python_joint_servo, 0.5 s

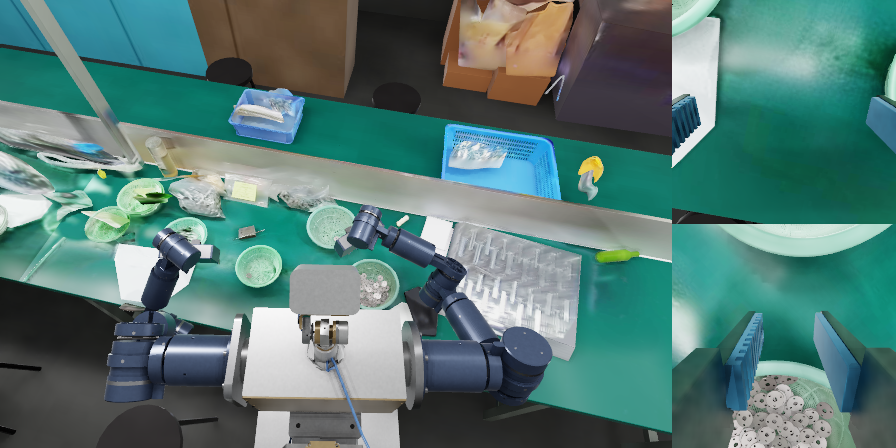R joints 158 -105 24 64 51 -95 -148, 458 -76 111, 16 11 -98, 59 -81 0, 28. L joints -108 -77 115 -134 -17 128 -36, 390 429 126, 27 -1 -96, 0 -100 1, 92. Camera -175 -12 1285, 53 0 -85, 2 -100 1
right.servo_j([2.761, -1.830, 0.414, 1.110, 0.885, -1.664, -2.579])
right.gripper.move(0.028)
left.servo_j([-1.879, -1.336, 2.004, -2.336, -0.297, 2.242, -0.629])
left.gripper.move(0.092)

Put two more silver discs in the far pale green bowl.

right.servo_j([2.594, -1.784, 0.456, 1.287, 0.868, -1.892, -2.547])
right.gripper.move(0.027)
